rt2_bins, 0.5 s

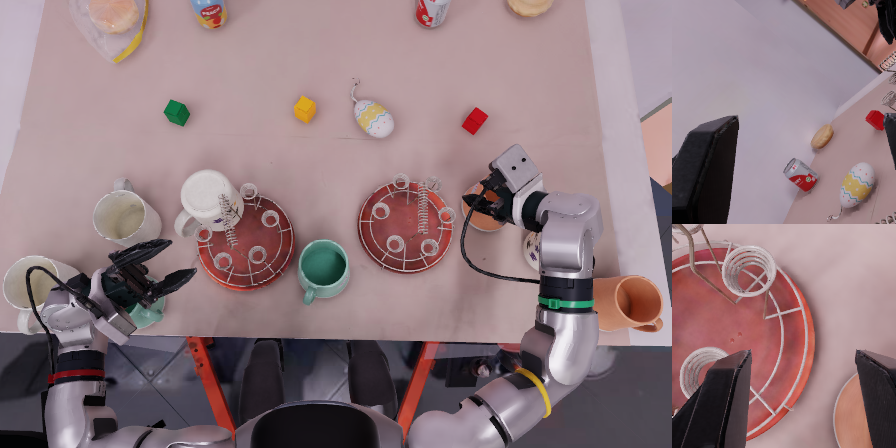R 372 -257 161, 49 46 -74, 62 -78 -8, 39. L 251 191 250, 33 -91 25, -51 -39 -77, 54. Camera 137 -5 853, 26 -3 -97, -2 -100 2

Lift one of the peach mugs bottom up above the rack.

0 120 107 119 120 140 115 133 116 128 132 134 108 129 89
